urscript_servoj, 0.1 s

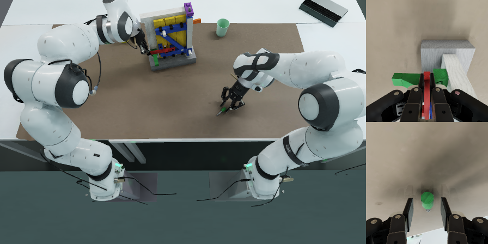R joints 28 -9 -17 -153 36 123 40, 297 -223 24, -36 44 -82, -78 -62 1, 39. L joints -17 5 -5 -117 -18 130 -110, 566 184 144, 7 -28 -96, 97 22 0, 10. Camera -226 3 1034, 40 0 -92, -1 -100 0
servoj([0.4968, -0.1500, -0.2901, -2.6713, 0.6221, 2.1467, 0.6910]) # right
rq_move(141) # right
servoj([-0.2889, 0.0873, -0.0906, -2.0407, -0.3107, 2.2705, -1.9171]) # left
rq_move(226) # left

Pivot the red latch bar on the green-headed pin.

servoj([0.4997, -0.1300, -0.2910, -2.6704, 0.6362, 2.1581, 0.6726]) # right
rq_move(140) # right
rq_move(255) # left
